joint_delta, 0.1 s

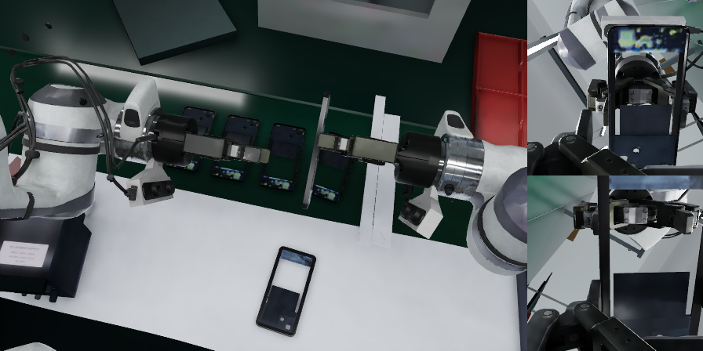R joints -81 91 90 -146 -1 154 -31, 454 -25 341, -1 100 0, -50 0 87, 77. L joints 40 1 -38 -145 -89 87 84, 421 49 325, -1 -100 4, 50 -4 -87, 88. Camera 75 -27 947, 45 10 -89, 22 -97 0

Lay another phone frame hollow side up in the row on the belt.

R500500500500500500500460 L465521466514459546503500
